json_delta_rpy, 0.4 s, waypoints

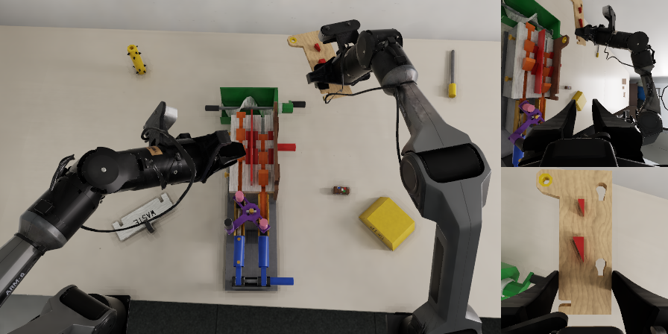R 527 -142 95, 34 17 -93, 31 -95 -6, 67. L 253 59 265, 41 -73 -55, 9 -57 82, 21. Camera -3 12 840, 38 3 -93, 5 -100 -1

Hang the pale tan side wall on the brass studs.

{"right": {"position": {"x": -31.2, "y": 33.4, "z": 45.6}, "rotation": {"roll": 4.3, "pitch": -0.4, "yaw": -1.3}, "grip": 0.57}, "left": {"position": {"x": -0.1, "y": 0.0, "z": -3.1}, "rotation": {"roll": 0.2, "pitch": 0.4, "yaw": -0.2}}}
